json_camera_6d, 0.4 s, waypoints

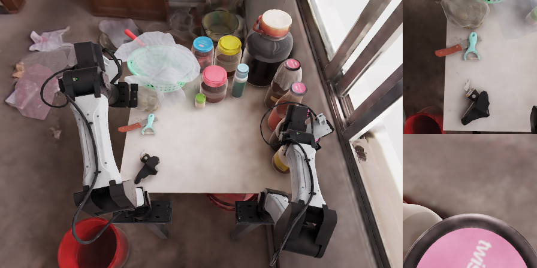R 380 20 874, 65 4 76, 40 83 -39, 65. L -251 -108 746, -3 -2 100, 100 0 3, 98. Camera 1038, 2 -48 -88
{"right": {"position": [0.380, 0.020, 0.874], "rotation": [0.643, -0.557, -0.525, 0.404, 0.829, -0.386], "gripper": 0.065}, "left": {"position": [-0.251, -0.108, 0.746], "rotation": [-0.002, -1.000, -0.018, 1.000, -0.003, 0.031], "gripper": 0.098}}

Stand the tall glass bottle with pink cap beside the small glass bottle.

{"right": {"position": [0.382, 0.048, 0.898], "rotation": [0.658, -0.574, -0.488, 0.364, 0.809, -0.461], "gripper": 0.023}, "left": {"position": [-0.251, -0.108, 0.746], "rotation": [-0.002, -1.000, -0.018, 1.000, -0.003, 0.031], "gripper": 0.098}}
